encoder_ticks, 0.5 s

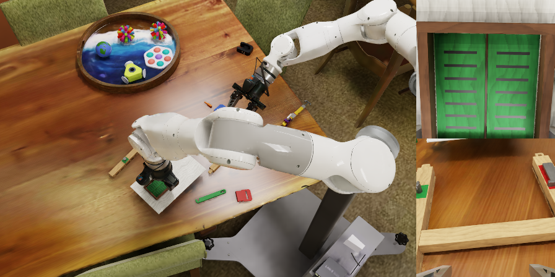R joints -18 -57 -16 -71 62 -5 41, 450 83 64, 1 86 -51, 100 -4 -5, 43. L joints -30 -50 85 -71 128 8 46, 443 427 58, 1 0 -100, 100 3 1, 64. Camera -33 693 1204, 36 -36 -86, -71 -70 0
1839,1402,1870,1240,2754,1993,2513,43,1707,1474,3010,1243,3499,2143,2575,64

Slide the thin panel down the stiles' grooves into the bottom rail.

1840,1385,1867,1261,2743,1985,2523,44,1707,1474,3010,1243,3499,2143,2575,23
